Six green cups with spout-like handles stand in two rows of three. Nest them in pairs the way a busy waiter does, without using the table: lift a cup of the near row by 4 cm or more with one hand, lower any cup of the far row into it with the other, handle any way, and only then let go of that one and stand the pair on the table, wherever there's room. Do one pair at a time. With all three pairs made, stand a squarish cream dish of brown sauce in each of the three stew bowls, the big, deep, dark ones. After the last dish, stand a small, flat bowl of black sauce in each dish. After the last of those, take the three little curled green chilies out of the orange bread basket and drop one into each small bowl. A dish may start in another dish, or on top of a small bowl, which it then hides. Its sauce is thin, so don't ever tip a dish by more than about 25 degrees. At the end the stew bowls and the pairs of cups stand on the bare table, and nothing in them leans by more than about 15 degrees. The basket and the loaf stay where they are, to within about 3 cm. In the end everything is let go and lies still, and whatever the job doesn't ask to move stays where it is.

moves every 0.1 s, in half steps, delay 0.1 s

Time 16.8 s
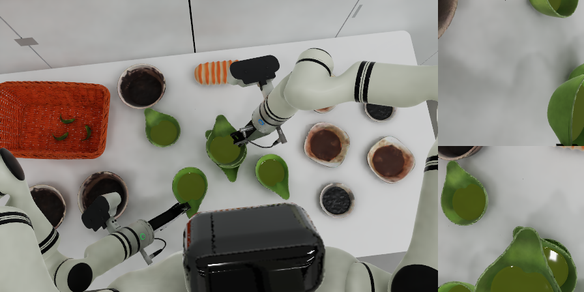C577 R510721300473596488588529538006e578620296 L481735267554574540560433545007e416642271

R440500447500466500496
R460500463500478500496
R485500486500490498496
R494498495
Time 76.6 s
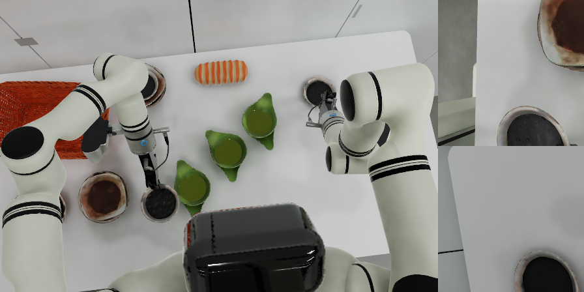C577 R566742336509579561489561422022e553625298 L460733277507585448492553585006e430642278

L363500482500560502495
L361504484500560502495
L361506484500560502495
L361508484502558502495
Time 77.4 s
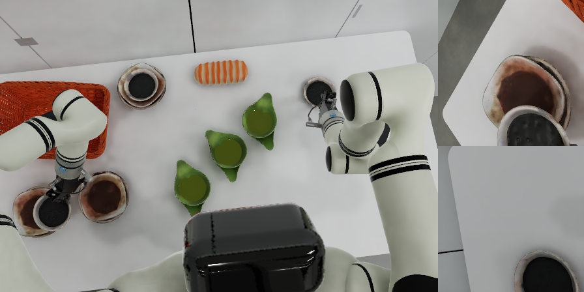C577 R566742336509579561489561422022e553625298 L406736270463585463561553559006e409637268

L445504490500520502495
L476502497500510500495
L488498497
L496498500
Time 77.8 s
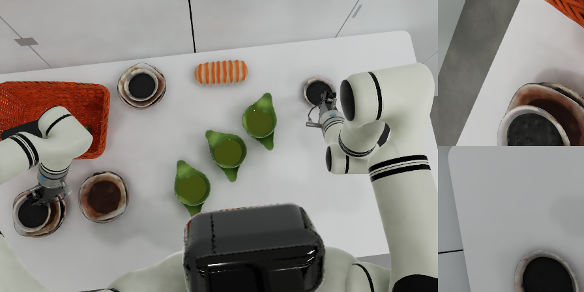C577 R566742336509579561489561422022e553626298 L397737269458585468568553551006e404636264

L496498500
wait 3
R500516498 L498510502
R500530498 L498520504
R502552496 L502532502
R502564496 L502536502
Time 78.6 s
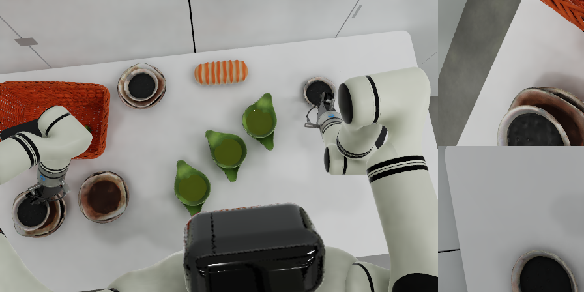C577 R566746337509579561488562422022e553629297 L395739270457585468568553551006e405637264

R503552494 L504530500
R504534496 L506524499
R506518503500500500489 L504512496500500498514
R504514498500500500489e491516495 L502502496500500498506
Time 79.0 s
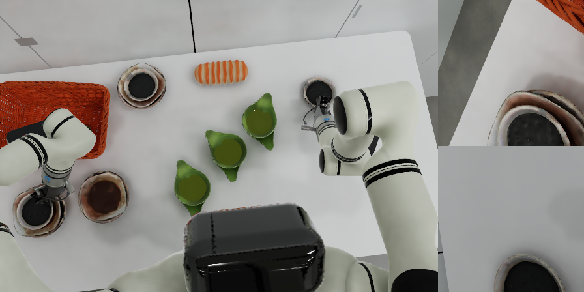C577 R566754337509579561488562422020e553637296 L395744270458585468568553551007e407640264

R500510496500500500482e489510495 L509490505
R494504497500498500488 L519480514
L526456521500502500505
L526438521500502500505
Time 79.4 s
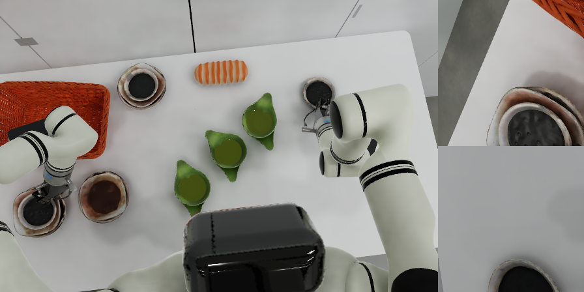C577 R567756336509579561488561422004e553638295 L398741271458585468568553550012e407639265

R500484502 L514444516502500500509
R500470502 L503456508502500500506
R495434506502492500497 L500476502
R491404505502486500497 L500494502
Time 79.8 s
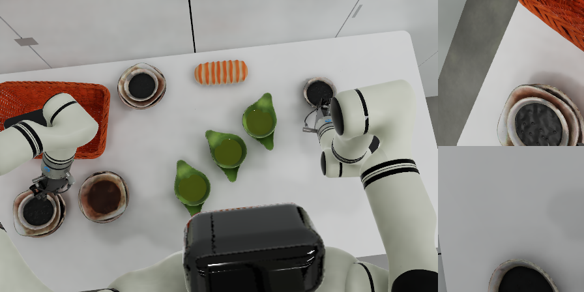C577 R566752335508580560489560421004e553634296 L400731273458585468568553550021e406633267

R477392505504464500497e505410511 L502500500
R466396502504442500497e517418506
R457420487502432500497
R456436483504432502497
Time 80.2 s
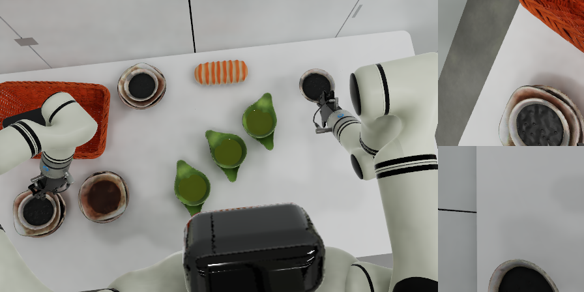C577 R561733333489580560515561422004e555619298 L400731273458585468568553550021e406632267

R459464469502432502497
R464482462500432500497
R465494452500430500497e512512501
R466498448500430500497e502520502
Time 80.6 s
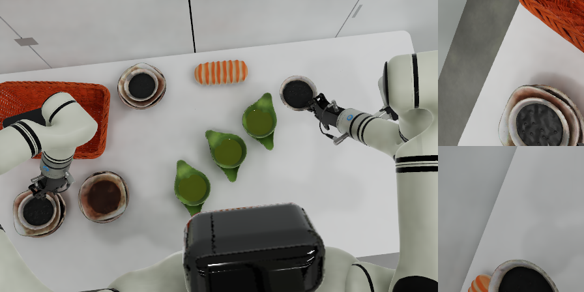C577 R552726327461579547551561440004e562614298 L400731273458585468568553550021e406632267

R460504429498430502497
R462502425500430502497
R467512416500430500497
R468522410498430500497
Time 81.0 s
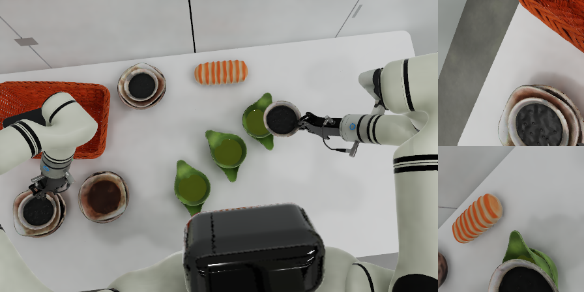C577 R545726313442579522574562473004e562618298 L400731273458585468568553550021e406632267

R469548402498430500497
R469566400498432500497
R475578405496442500497
R479580415498448500497
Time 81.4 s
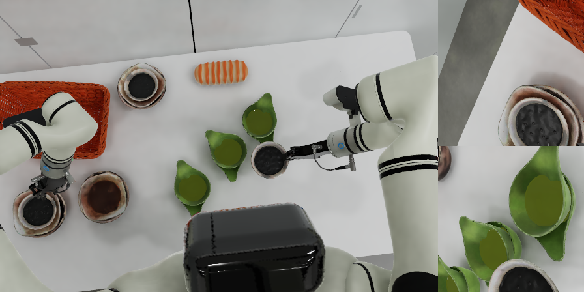C577 R538736295439579492578561512004e558627298 L400731273458585468568553550021e406632267

R487560438498466500497
R491536459496480500497
R498518482498490500497
R499506492
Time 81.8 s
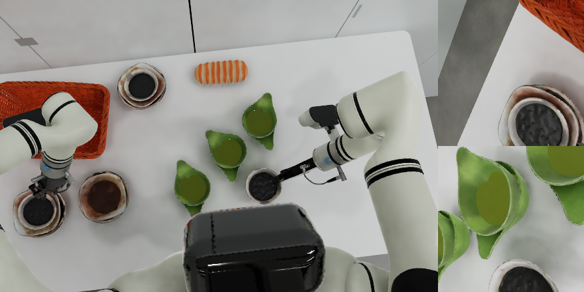C577 R536746284443579478573561529004e555637296 L400731273458585468568553550021e406632267

hold
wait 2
R502512500
R502522502
R502530500
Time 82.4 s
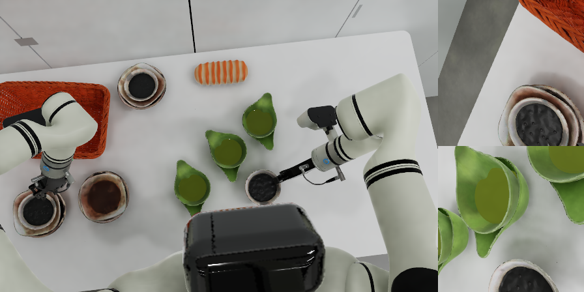C577 R536748284443579477573562529004e555638295 L400731273458585468568553550021e406632267

R502534500
R502530498
R502524496
R502512496500500500514
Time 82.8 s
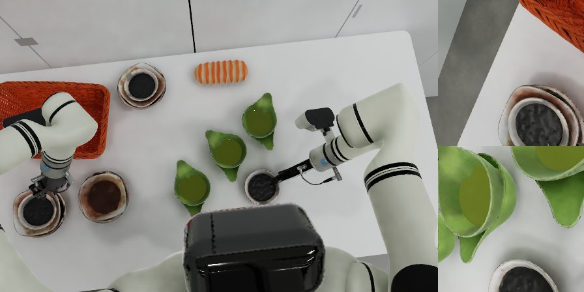C577 R536754285443579477573562529004e557643294 L400731273458585468568553550021e406632267

R502502496500500500507
R510490501 L516500500502500496500
R517480506 L532502502505500493500
R537464514496506498500 L568502502510504483500
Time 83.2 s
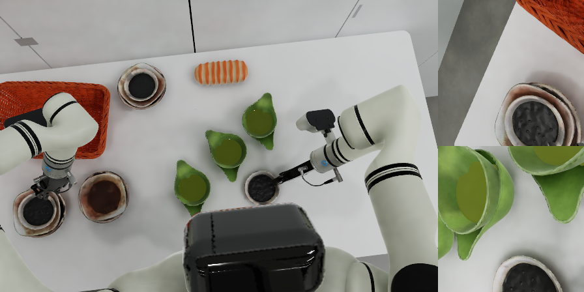C577 R537753284443579477573562529011e558643294 L403731274459586470569551551021e406632266

R550450518492512497500 L599502501513506473500
R566438520481532492514 L619500501516508468500
R577428517467548486514 L629500503518508466500
R581426515466550484520 L635502501520508464500
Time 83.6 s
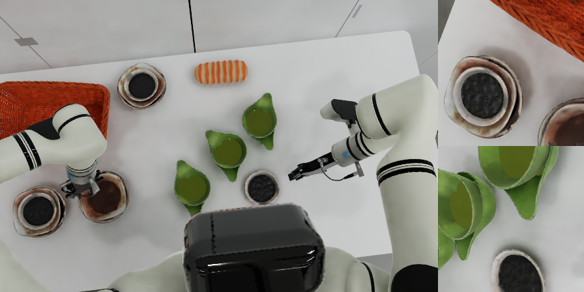C577 R548743287443579477579560508019e563637296 L425731274477595481580530552021e404631265

R579424515465550486513 L635502501520508464500
R579424513465552486519 L637502500518508464500
R581426513465552486513 L639502502518508464500
R575432511469548486520 L641504500520510464500
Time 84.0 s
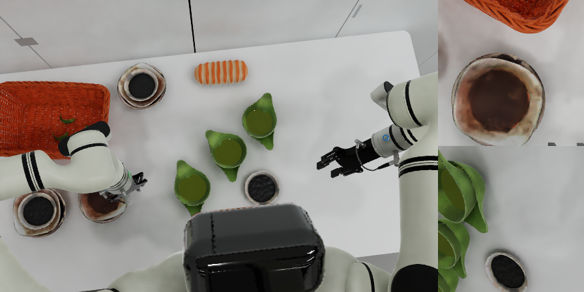C577 R564727289443579477580547462043e572629297 L453731275502600496586501551021e404636263

R567438510471542489514 L643504500520510464500
R547456507481530492508 L643512498518510464500
R532474504489518495500 L641518498518510464500
R514488502494508499500 L642524494518508464500
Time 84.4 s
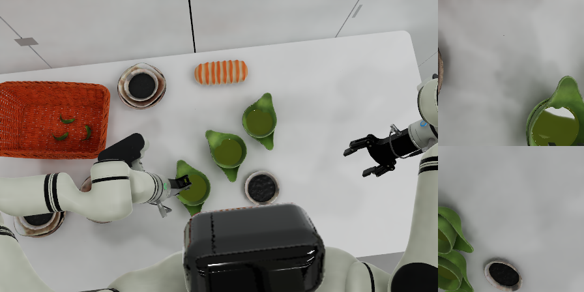C577 R576717291443579478569531434059e580625296 L482732277527596510586471543021e408647261

R506498501 L641530496518508462500
L629536495516508466500
L615536495514506469500
L583526493508504479500
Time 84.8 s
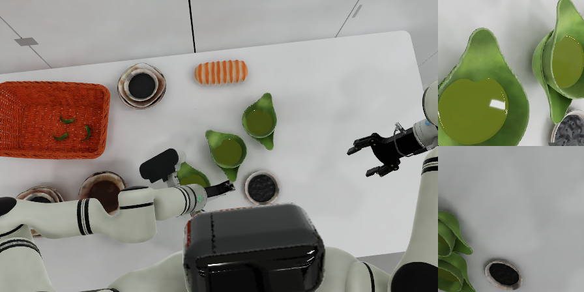C577 R577716291443579478567530433059e581625296 L508739277550584521578446532021e415662253

L555516494506502487500
L527508497503502494500
L511502495e504500504
hold
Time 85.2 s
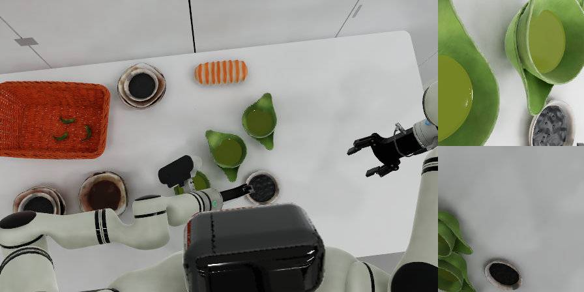C577 R577716291443579478567530433059e581625296 L518742277557579523573438530021e419668248

hold
hold
hold
L498518498
L498532498
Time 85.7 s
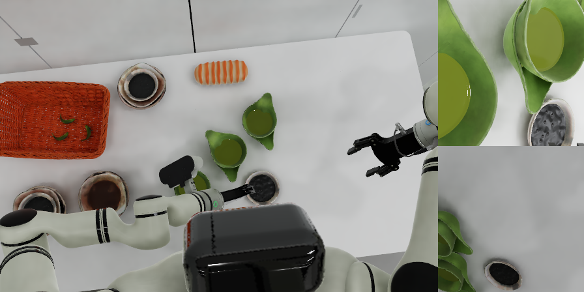C577 R577716291442579478567530433059e581625296 L518742277557579523573438529021e420668249

L502548498
L508558499
L510544497
L516522498
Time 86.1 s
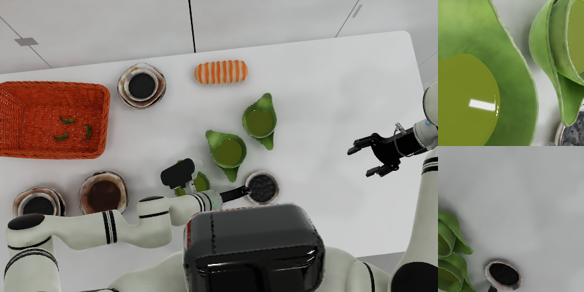C577 R577716291442579478567530433059e581625296 L517753277557579523574439529021e422670247

L512512499500500498490
L504510498500500500490
L502506498500500500482
L504502498500500498487
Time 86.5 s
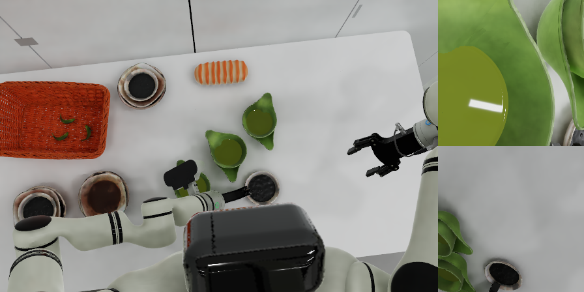C577 R577716291442579478567530433059e581625296 L518756277557579523573439529009e424671247

L504500496500500498495e501496508
L502500496500500500495e501496510
L500484500500502502495
L500470502
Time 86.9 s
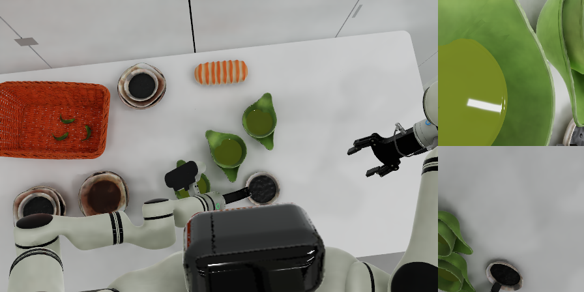C577 R577716291442579478567530433059e581625296 L519755277557579523573439529005e423670248

L490440503
L474422499
L436430499502494500495
L402446497502490502495
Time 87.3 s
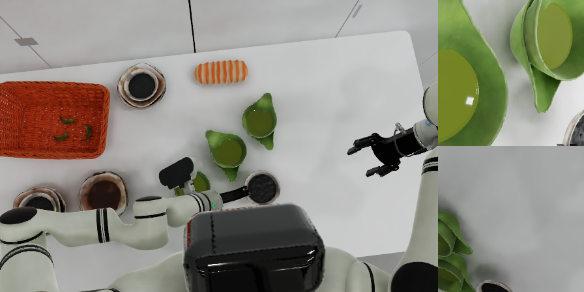C577 R577716291442579478567530433059e581625296 L516742276558578522573438529005e417665249

L372464493500488504495
L362470492500488502495
L356480492500488502495e405390449
L356486490498488502495e423380451
